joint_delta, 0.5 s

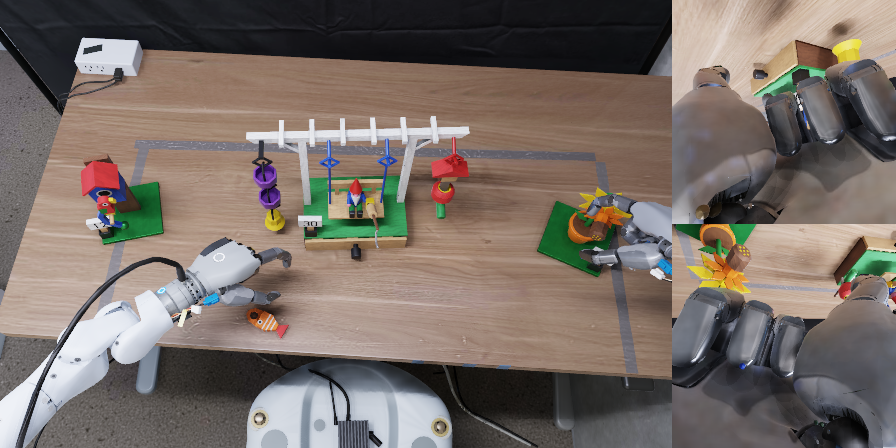R joints -81 -38 44 -125 -9 -2 58, 438 -363 278, 12 52 -85, -95 30 5, 66, tips -54 -127 238, -52 -204 238, -20 -146 137, 1 -146 132, 19 -154 122. L joints 77 69 14 -110 29 -22 11, 403 153 104, 10 -56 -82, 92 -26 29, 47, tips -39 142 234, -37 198 235, -8 146 136, 12 148 130, 31 153 121. Camera 26 25 1133, 43 2 -90, 5 -100 0

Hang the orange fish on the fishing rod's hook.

R500500500500500500500501t500500500i500500500 L454532489595422360347502t500501500i500499500m500500500r500500500
